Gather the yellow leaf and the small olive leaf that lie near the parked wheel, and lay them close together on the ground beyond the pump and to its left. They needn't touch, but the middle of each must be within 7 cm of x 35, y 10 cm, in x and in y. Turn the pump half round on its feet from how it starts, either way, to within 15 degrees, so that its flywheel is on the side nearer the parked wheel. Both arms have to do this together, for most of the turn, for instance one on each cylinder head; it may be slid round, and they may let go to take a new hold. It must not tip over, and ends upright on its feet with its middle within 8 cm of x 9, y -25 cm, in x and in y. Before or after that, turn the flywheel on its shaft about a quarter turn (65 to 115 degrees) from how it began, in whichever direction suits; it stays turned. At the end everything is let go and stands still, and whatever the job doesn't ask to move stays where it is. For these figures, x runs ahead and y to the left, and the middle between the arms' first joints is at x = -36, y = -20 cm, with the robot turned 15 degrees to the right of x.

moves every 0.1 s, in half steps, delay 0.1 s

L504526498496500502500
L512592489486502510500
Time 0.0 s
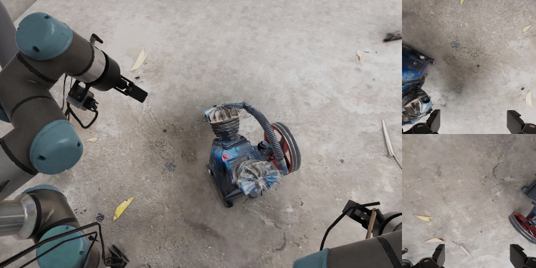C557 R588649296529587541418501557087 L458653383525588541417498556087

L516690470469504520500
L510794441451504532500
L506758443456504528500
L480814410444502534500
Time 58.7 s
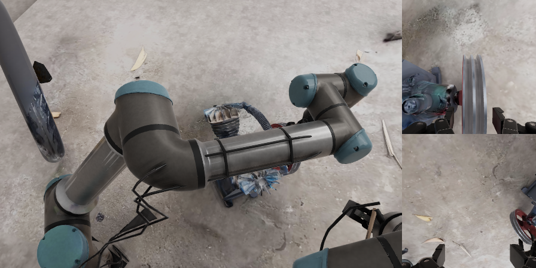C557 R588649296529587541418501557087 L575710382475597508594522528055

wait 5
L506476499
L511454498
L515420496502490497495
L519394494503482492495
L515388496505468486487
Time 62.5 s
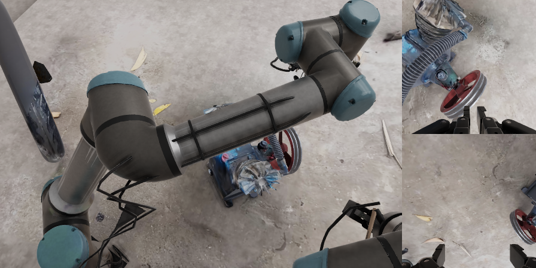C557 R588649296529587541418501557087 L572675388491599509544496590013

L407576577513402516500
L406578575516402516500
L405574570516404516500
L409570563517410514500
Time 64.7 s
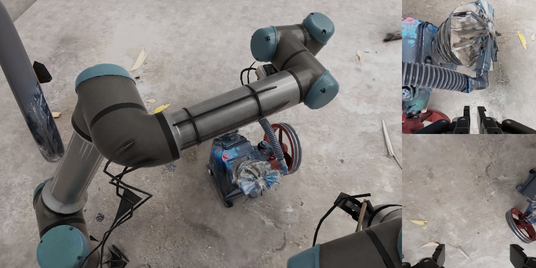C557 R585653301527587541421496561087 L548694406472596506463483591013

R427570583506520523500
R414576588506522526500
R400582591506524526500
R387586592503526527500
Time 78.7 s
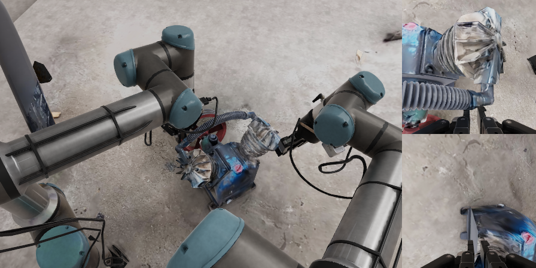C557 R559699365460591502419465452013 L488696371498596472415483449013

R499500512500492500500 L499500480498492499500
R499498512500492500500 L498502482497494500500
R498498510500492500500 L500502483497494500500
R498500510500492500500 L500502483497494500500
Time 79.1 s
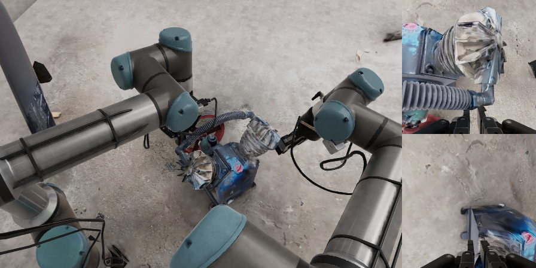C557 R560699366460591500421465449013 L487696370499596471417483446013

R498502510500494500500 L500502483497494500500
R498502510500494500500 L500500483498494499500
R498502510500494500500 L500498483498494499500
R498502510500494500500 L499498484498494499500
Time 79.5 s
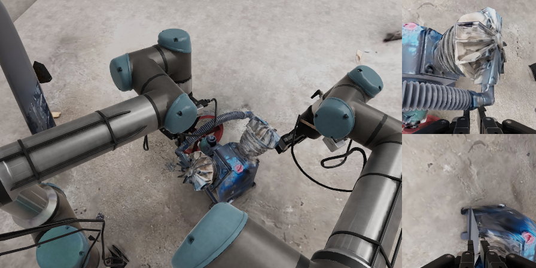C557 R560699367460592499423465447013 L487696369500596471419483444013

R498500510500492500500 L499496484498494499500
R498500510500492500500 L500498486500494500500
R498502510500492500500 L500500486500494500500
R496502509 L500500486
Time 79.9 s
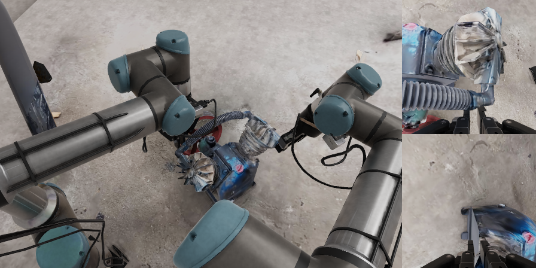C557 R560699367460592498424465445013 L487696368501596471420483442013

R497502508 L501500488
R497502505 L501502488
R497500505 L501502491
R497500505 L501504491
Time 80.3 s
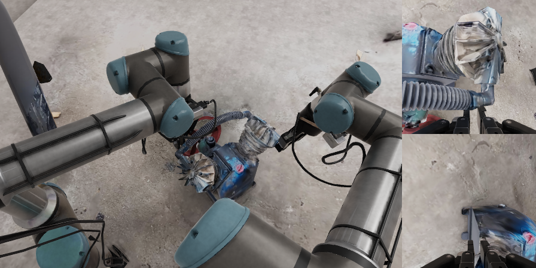C557 R560699368460592497425466444013 L487696367501596472421483441013

R500500500 L500500500
hold
R501500498 L499500502
L498498503
L498498503
hold
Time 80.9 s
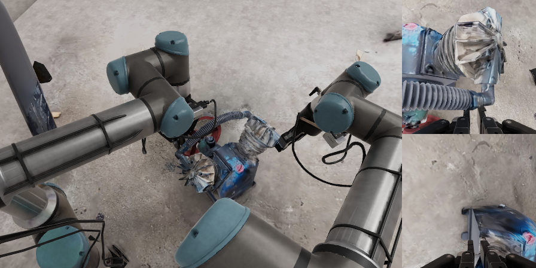C557 R560699368460592497425466443013 L487696367501596471421483441013

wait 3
R495496494500502500500
R491494489500504500500 L498500499502504501500
R484494484500506500500
R483492483500508500500 L500500497500506500500
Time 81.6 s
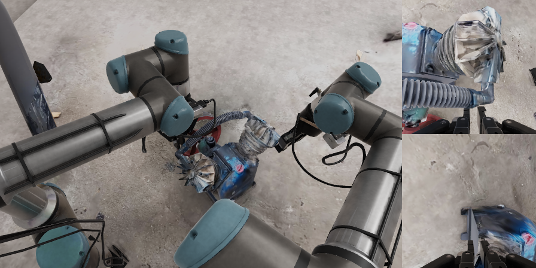C557 R559699367460591497425465444013 L487696367501596471421483441013

R481494479501508498500 L500500497500508500500
R481494479501510498500 L500502497500508500500
R481494479501510498500 L500502497500508500500
R481492479500510500500 L500504497500508500500
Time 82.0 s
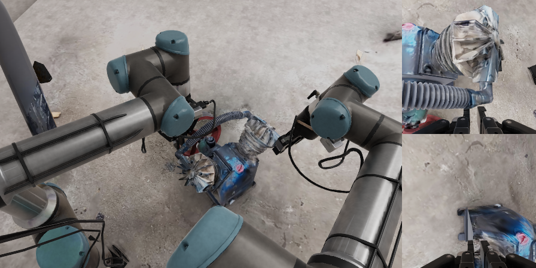C557 R557698365460592498423466446013 L486696367500596471420483443013

R485496487500504500500 L500504493500504500500
R489498495 L500504490500500500500
R492502504500494500500 L499506487500494500500
R495504511500490500500 L499504484500490500500
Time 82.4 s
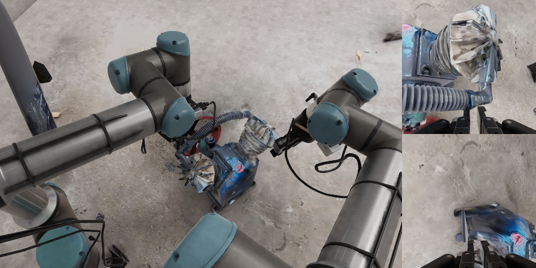C557 R555698363460592500422466448013 L486696367499596471418483445013

R496504517500486500500 L498502479500488500500
R498506520500484500500 L498500474497486500500
R498506523500482500500 L499498470497482500500
R497506525500480500500 L500496466497480500500
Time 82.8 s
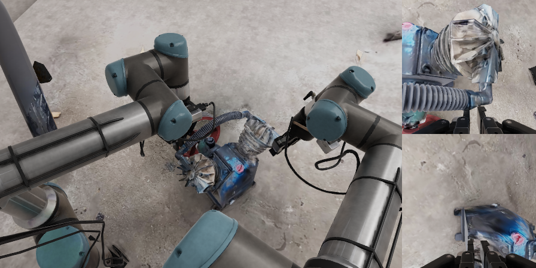C557 R555698364460592498424466444013 L486696366501596472421484441013

R497506529500476500500 L501496457497474500500
R496504534500474500500 L502496452498472499500
R495504535500472500500 L503498453498470499500
R491502540502470501500 L504498449498466499500
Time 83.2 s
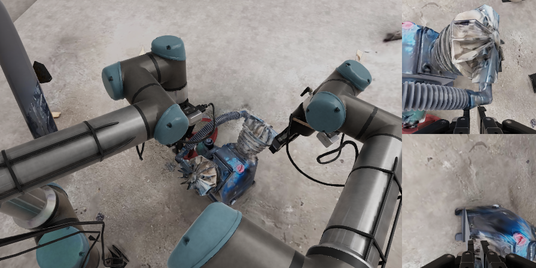C557 R555698367461592494430465438012 L486696363502596472425483436013

R490502542502470501500 L506498439500458497500
R488500541502470501500 L509498438498462499500
R490502539500470500500 L512496445500464497500
R487502540500468500500 L511496449498468499500
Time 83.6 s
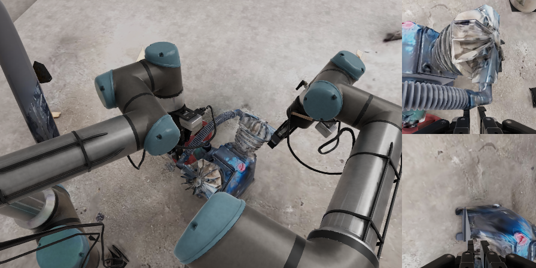C557 R554699371461592489438466430013 L486696358506596473435483426013

R485504538500468500500 L513496453498468499500
R484504540500468500500 L513498453498468499500
R482506539502468501500 L515498454500468497500
R480504539502468501500 L517498455500470497500
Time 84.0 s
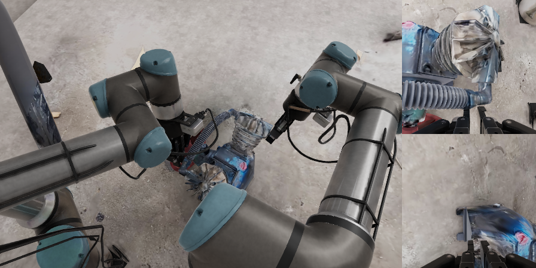C557 R553699375463592484447466422013 L487696352510596474446483417013

R478504538502468501500 L518498457500470497500
R478504538500468500500 L518500457500470497500
R476504537500468500500 L522498454500466497500
R474504538500468500500 L526498445500460497500
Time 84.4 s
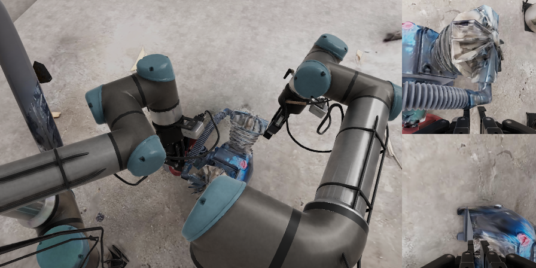C557 R551699380465592480458466416013 L488696349513596475454483413013

R473504535500468500500 L529498445497462498500
R474506533500470500500 L529498452498466496500
R477506526500476500500 L524498463498474499500
R474506526502478501500 L528498456498468499500
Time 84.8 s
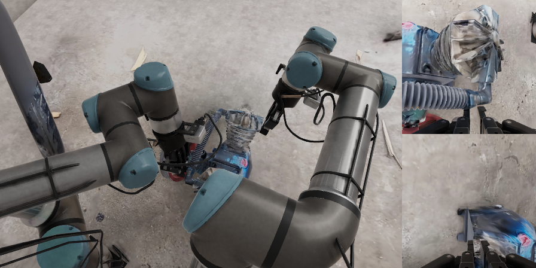C557 R549700383469592475469466411013 L490696345516596477466484408013

R477506523500478500500 L526496460498472499500
R478506521500480500500 L528496461500472497500
R478506521500480500500 L526494462500474497500
R476506520500480503500 L529494459500470497500
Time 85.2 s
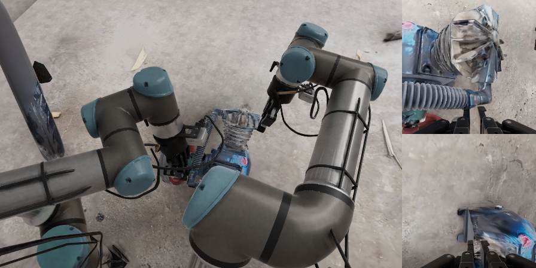C557 R547700385471592473476466409013 L491696343517596478472483405013

R477506518499482502500 L529494462498474496500
R481506516499484502500 L526494467498476496500
R479506517502486501500 L531496463498474496500
R481506513500486500500 L529496466498478496500
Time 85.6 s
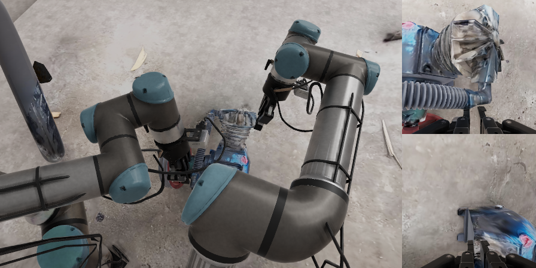C557 R545701388473592470484465408013 L493696340519596480481484403013

R484506513500488500500 L526496470498480496500
R485506511500488500500 L523498474500484497500
R486506510500490500500 L522496476500484497500
R486506510500490500500 L519496479500488497500
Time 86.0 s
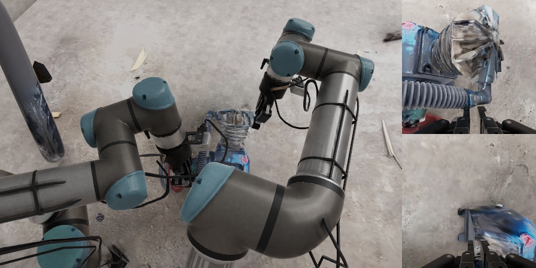C557 R543701389474592469489465407013 L495696337521596481488484402013

R487508508500492500500 L518496481500488497500
R485508507500492500500 L517494483500490497500
R485508507502492501500 L517494483500490497500
R487508505502492501500 L516494484500492497500
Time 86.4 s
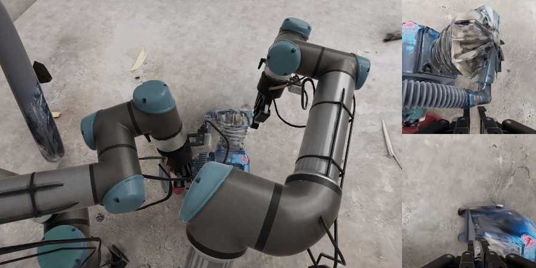C557 R543702389475592468492465407013 L496696336522596482492484402013

R488506506502494501500 L516496484500492497500
R485506507499494502500 L519498484500490497500
R485506507499494502500 L519498484500492497500
R485506507499494502500 L519500484500492497500
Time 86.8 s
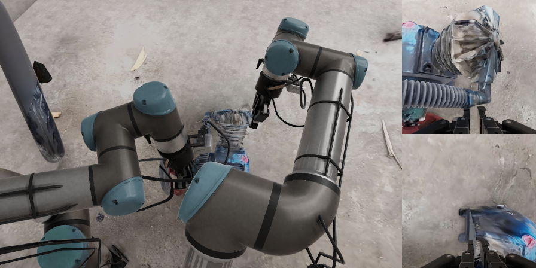C557 R542702390476592468495466406013 L496696336522596483495484401013

R484506509500492500500 L520500482500490497500
R485506507500492500500 L520500482498492496500
R488506506500492500500 L516498487500492497500
R489506505 L512498489500494497500
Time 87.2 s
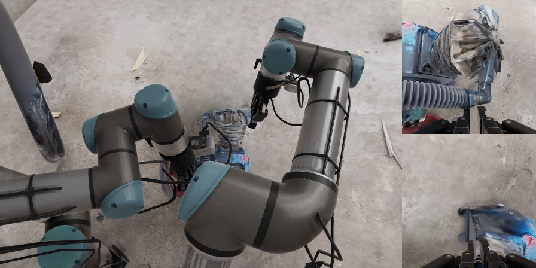C557 R541702390477592467497466406013 L497696334523596484498484401013

R489506505 L514498488500494497500
R490506503 L512498489
R493504503 L510498492
R500500500 L500500500500500500500
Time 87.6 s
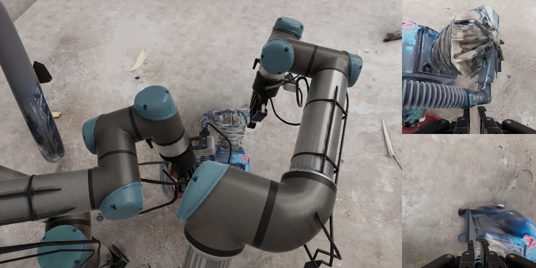C557 R540703391478592467499466406013 L498696334523596484500484401013

hold
L496500502
L494500501
L494500501
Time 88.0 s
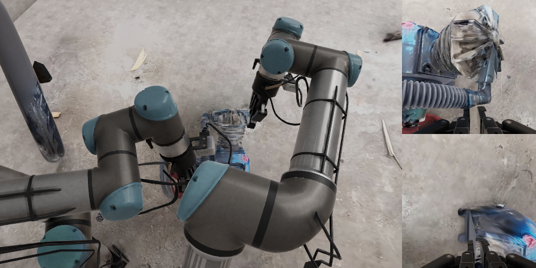C557 R540703390478592467499466406013 L498696334523596484500484401013

hold
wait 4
R509490501 L487484501
R517476500 L474466502
R533456494504502498500 L460438526503500502500
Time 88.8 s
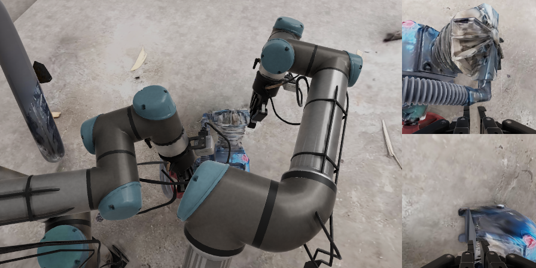C557 R541702391478592467499466406013 L497695334523596484499484401013

R546440486507502497500 L453414550505500506500
R558428473513502495500 L449400576510500510500
R566414461520502492500 L448394598512500514500
R572412450526502491500 L449390611514500515500
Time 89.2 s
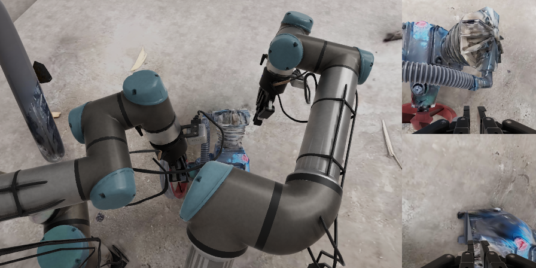C557 R545698390478592468499467406013 L492688338521597485500485401013

R575412445529502491500 L449390618516500516500
R576410441530502489500 L451388622516500516500
R576410441530502489500 L450388624516500516500
R562426450526502491500 L460408602512500514500
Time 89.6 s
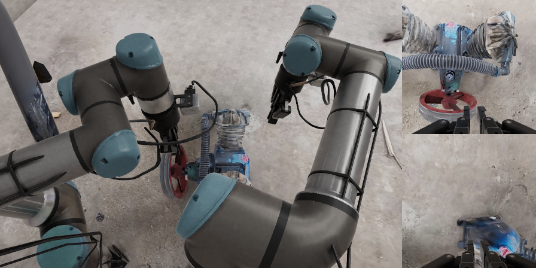C557 R553687384481596478497477403013 L486675351515598491500491400013

R546444462520502492500 L469430579510500510500
R531460473513500495500 L477448557507500507500
R521472481510500497500 L485462543505500506500
R516478484507500497500 L489470534504500505500
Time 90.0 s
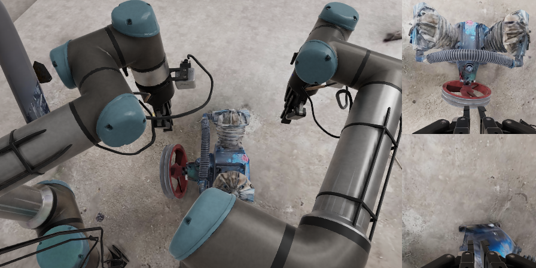C557 R561679379485598489495488401013 L481664363510599497501497400013

R512482486507500497500 L490476528
R511484488 L493480524
R510486490 L492482521503500502500
R509488491 L495484518
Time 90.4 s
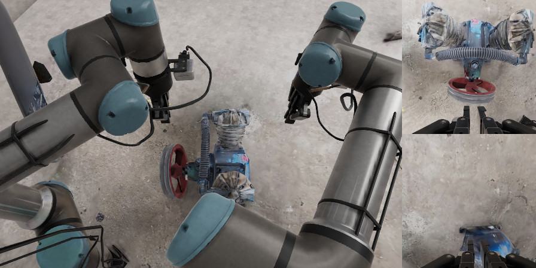C557 R563676377486599491495491401013 L480661367508600498501498400013

R507490493503500500500 L496484517
R505490493 L497486515
R505490493 L498488513
R505492493504500498500 L496490512502500501500
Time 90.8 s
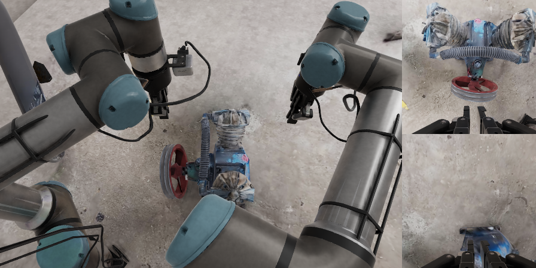C557 R564675376486599492495492400013 L479659368507600499501499400013

R505492493 L496490512
R503492495 L498490510
R503492495 L498492510
R503494495 L499492509502500501500
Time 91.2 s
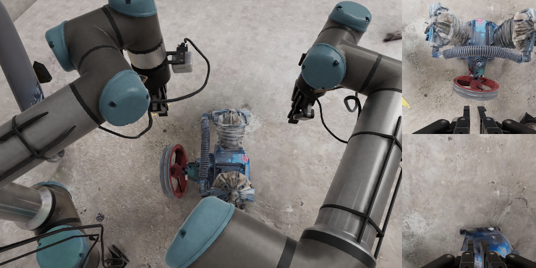C557 R564675376486599494495493400013 L479658370507600499501499400013

R503494495 L499492509
R503494495 L499492509
R503494495503500500500 L499494509
R503494495 L499494509
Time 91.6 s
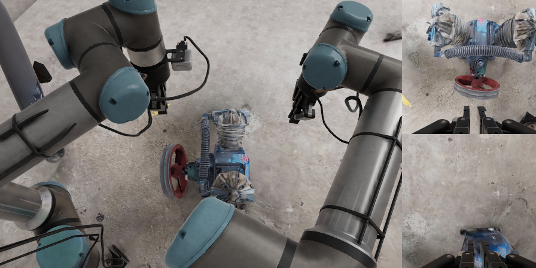C557 R565674376486599494495493400013 L478657371507600500501499400013

R502494494 L500494507502500501500
R502494494 L500494507
R502494494 L500494507
R502494497 L500494507
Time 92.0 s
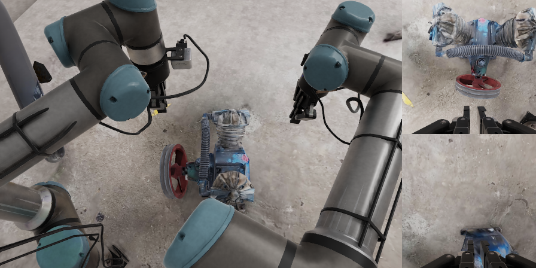C557 R565674375487599495495494400013 L478657371506600500501500400013

R502494497 L499494509
R502496497 L500494507
R501496496 L501494506
R500496497 L499496504
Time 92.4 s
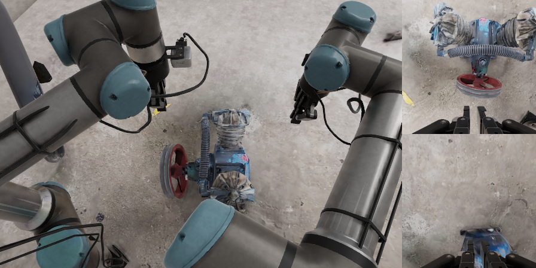C557 R565673375487599495495494400013 L478656372506600500501500400013

R500496497 L500498503
R500496497
R500496497
hold
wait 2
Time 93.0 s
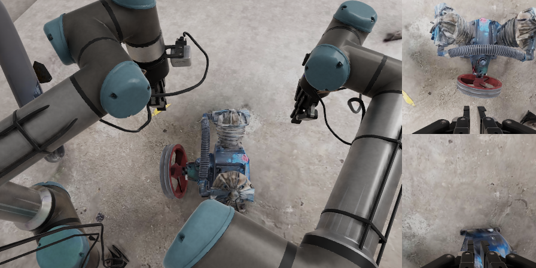C557 R566673375487599495495494400013 L478656372506600500501500400013

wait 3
R494502501501500498500
R480500503506500495500
R456498503511500488500
R427496503517498483500
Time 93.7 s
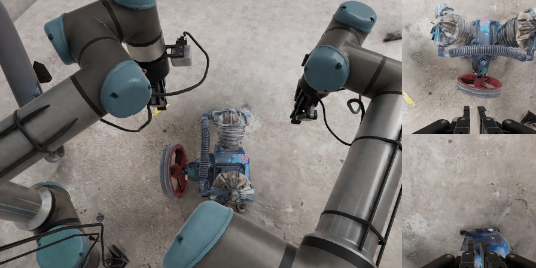C557 R565673375487599496495495400013 L478656372506600500501500400013

R398494499523498477500
R369494491530498472500
R346494482536498469500
R328494467543498469500
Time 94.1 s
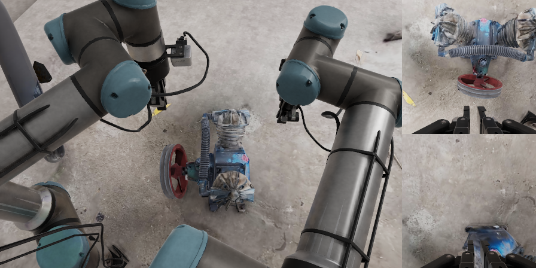C557 R554672374496600504496504400013 L478656372506600500501500400013

R313496450551498470500
R306498432556498473500
R304500414560498476500
R309504396564500482500
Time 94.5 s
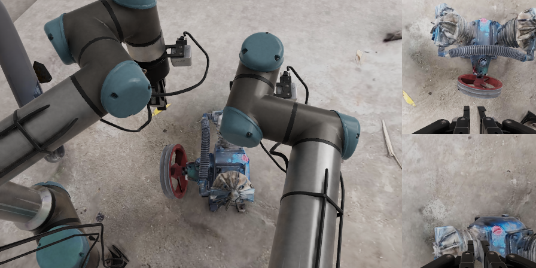C557 R532672369509597524498524403013 L478656372506600500501500400013

R321506382565500487500
R335510372563500493500
R355512369562500499500
R377516372557498503500
